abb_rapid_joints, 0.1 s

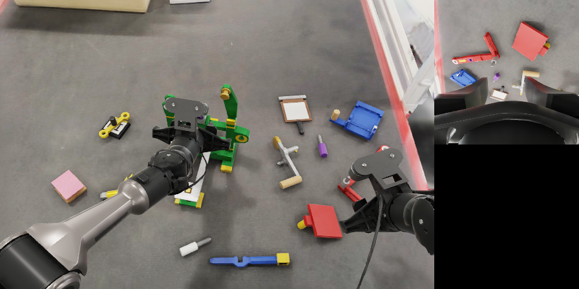R joints 1 71 -57 -1 53 -22, 296 -303 195, 44 -3 -90, -34 92 -20, 49. L joints -36 120 -87 69 22 -82, 507 21 151, 84 -17 -51, 20 98 0, 47. Camera 22 -23 795, 56 0 -83, 1 -100 0
T_ROB_R: MoveAbsJ [0.7,71.0,-56.5,-1.4,52.8,-22.2], vmax, fine, tool0;
T_ROB_R: g_MoveTo 48.7;
T_ROB_L: MoveAbsJ [-36.5,119.7,-87.3,68.9,21.8,-82.5], vmax, fine, tool0;
T_ROB_L: g_MoveTo 46.7;

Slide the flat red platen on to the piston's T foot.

T_ROB_R: MoveAbsJ [2.3,74.7,-57.9,-2.6,55.6,-31.1], vmax, fine, tool0;
T_ROB_R: g_MoveTo 54.4;
T_ROB_L: MoveAbsJ [-35.6,112.1,-80.9,66.4,23.4,-79.4], vmax, fine, tool0;
